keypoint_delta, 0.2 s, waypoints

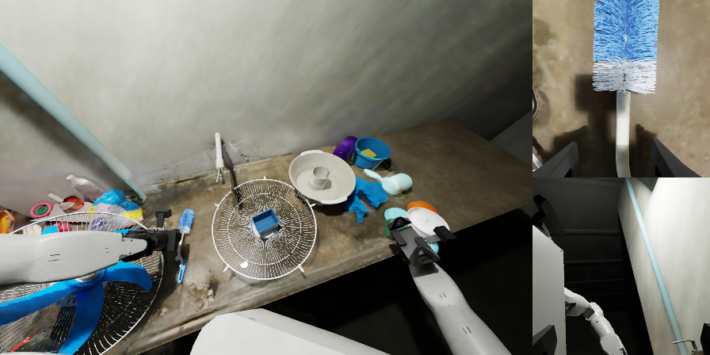R 410 481 171, -57 -81 12, -6 19 98, 89. L -362 656 212, -2 92 39, 100 0 4, 45. Base. Head 15 52. Camera 730, 0 79 61, 100 0 0

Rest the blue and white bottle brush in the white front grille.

R500500500501499496500501505 L503516505506500499497501499 B500500500
